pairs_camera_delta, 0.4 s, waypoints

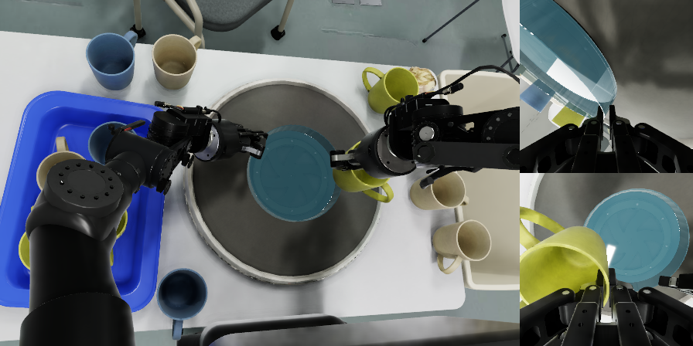R 158 -16 751, -21 10 97, -98 1 -22, 7. L 1 -75 870, 58 -11 81, -74 -47 47, 9. Camera 874, 24 -21 -95

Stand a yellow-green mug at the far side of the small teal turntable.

R: position x=-59 y=-44 z=-32 rotation rx=+8.2 ry=-5.6 rz=-25.6 grip=-7 | L: position x=+0 y=+0 z=+0 rotation rx=+0.0 ry=+0.0 rz=+0.0 grip=-6
